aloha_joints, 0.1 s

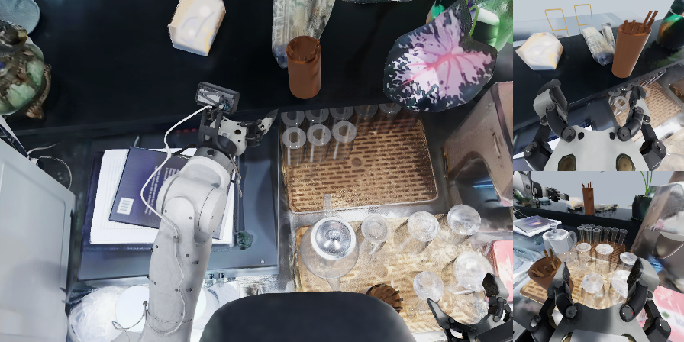R joints -155 -78 124 -137 -68 -29 -23, 248 -305 227, 95 32 0, 32 -95 5, 107. L joints 59 -94 -75 -97 83 -5 -43, 612 46 281, 89 -39 -23, -39 -92 1, 111. Camera 149 -6 1067, 37 5 -93, -5 -100 -7
[1.027, -1.645, -1.306, -1.695, 1.442, -0.086, -0.744, 0.92, -2.708, -1.357, 2.160, -2.389, -1.179, -0.505, -0.401, 0.89]

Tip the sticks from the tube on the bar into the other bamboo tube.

[0.969, -1.684, -1.261, -1.595, 1.458, -0.093, -0.693, 0.92, -2.826, -1.438, 2.115, -2.351, -1.339, -0.533, -0.589, 0.88]
